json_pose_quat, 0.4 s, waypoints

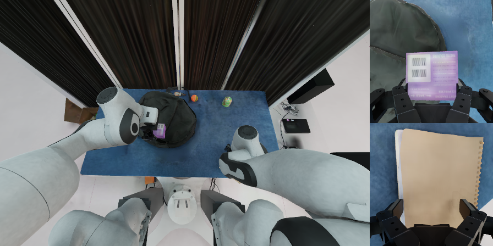R 304 -303 36, -16 -21 -97, -56 -79 26, 85. L 400 151 180, -1 -26 -97, -100 3 0, 58. Camera 187 1 848, 36 0 -93, 4 -100 1
{"right": {"position": [0.304, -0.303, 0.036], "rotation": [0.123, 0.945, -0.300, -0.044], "gripper": 0.085}, "left": {"position": [0.400, 0.151, 0.180], "rotation": [0.093, 0.690, -0.712, 0.090], "gripper": 0.058}}

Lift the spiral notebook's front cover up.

{"right": {"position": [0.302, -0.310, 0.038], "rotation": [0.126, 0.947, -0.294, -0.038]}, "left": {"rotation": [0.094, 0.691, -0.711, 0.090], "gripper": 0.018}}
